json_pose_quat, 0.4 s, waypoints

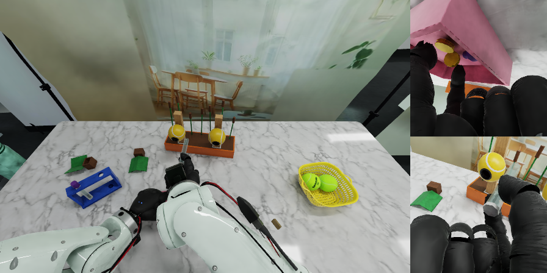R 477 55 186, 99 -9 10, -13 -37 92, 11, tips 11 -130 195, 5 -153 185, -10 -130 105, 7 -131 92, 23 -123 99. L 379 94 27, -1 -65 -76, 100 -1 0, 34, tips -29 123 207, -33 170 191, -21 130 100, -12 126 85, 11 123 92. Camera 170 -11 611, 68 0 -74, 0 -100 0
{"right": {"position": [0.477, 0.055, 0.186], "rotation": [0.441, 0.575, 0.347, 0.595], "gripper": 0.011, "thumb": [0.011, -0.130, 0.195], "index": [0.005, -0.153, 0.185], "middle": [-0.010, -0.130, 0.105], "ring": [0.007, -0.131, 0.092], "little": [0.023, -0.123, 0.099]}, "left": {"position": [0.379, 0.094, 0.027], "rotation": [0.244, 0.665, 0.661, -0.247], "gripper": 0.034, "thumb": [-0.029, 0.123, 0.207], "index": [-0.033, 0.170, 0.191], "middle": [-0.021, 0.130, 0.100], "ring": [-0.012, 0.126, 0.085], "little": [0.011, 0.123, 0.092]}}

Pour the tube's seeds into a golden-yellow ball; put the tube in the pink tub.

{"right": {"position": [0.477, 0.051, 0.190], "rotation": [0.443, 0.575, 0.348, 0.594], "gripper": 0.000, "thumb": [0.010, -0.131, 0.195]}, "left": {"position": [0.383, 0.116, 0.058], "rotation": [0.241, 0.664, 0.664, -0.244], "gripper": 0.035}}
